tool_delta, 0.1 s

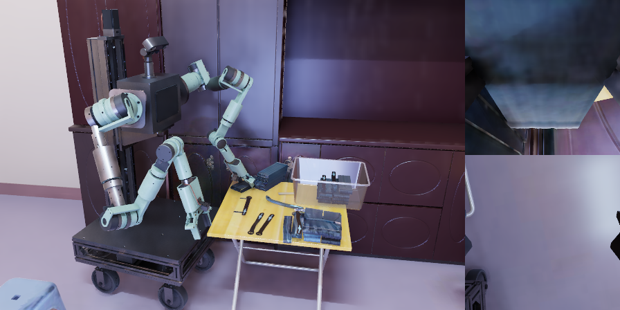R -102 755 1267, 27 96 -9, -36 1 -93, 75. L 74 886 1984, 39 82 42, -73 0 68, 68. Camera 905, 0 34 94, 100 0 0

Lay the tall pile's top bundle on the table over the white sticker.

R500500500500500500500 L503501505500500500459
